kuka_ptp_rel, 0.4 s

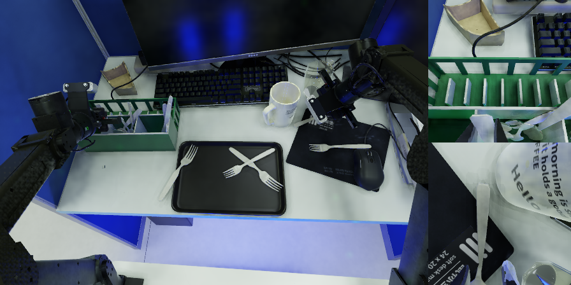R joints 4 127 107 -56 -23 -118, 480 -205 66, 15 40 -90, 80 49 35, 23. L joints 18 79 50 -8 13 9, 401 386 150, 78 2 -63, 3 -100 2, 13. Camera -2 3 723, 49 11 -87, 7 -99 -9

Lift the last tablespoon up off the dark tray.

R: PTP_REL {A1 1.10, A2 -1.85, A3 -4.33, A4 4.81, A5 3.33, A6 2.11}
L: PTP_REL {A1 0.24, A2 -0.09, A3 0.09, A4 -0.15, A5 0.20, A6 0.15}
L: GRIP(28.5)
